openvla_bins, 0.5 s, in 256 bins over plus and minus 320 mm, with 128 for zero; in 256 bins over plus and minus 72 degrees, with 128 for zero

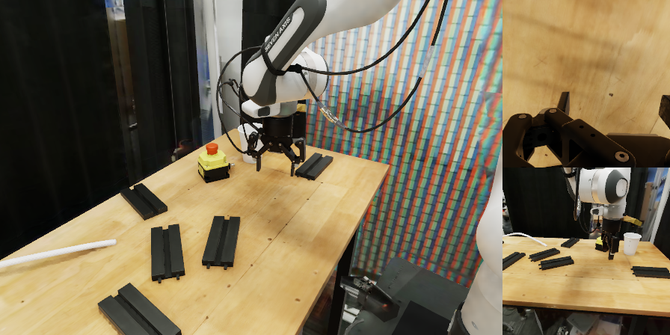R 64 15 911, -1 90 44, 95 14 -27, 88. Camera 508, 0 -88 -47

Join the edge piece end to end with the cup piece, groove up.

94 149 89 128 113 120 255
